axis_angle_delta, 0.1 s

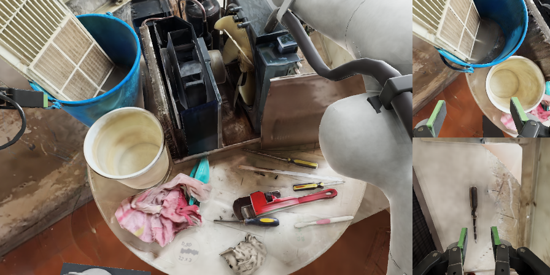R 758 -204 160, 6 1 -100, 18 -98 0, 38. L 352 368 400, 48 1 -88, 2 -100 0, 91. Camera 100 -28 844, 41 9 -91, 10 -99 -6

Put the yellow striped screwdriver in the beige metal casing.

right position: -1.0 -0.7 5.3; rotation: -0.16 0.99 0.00 1.4; gripper: 3.8
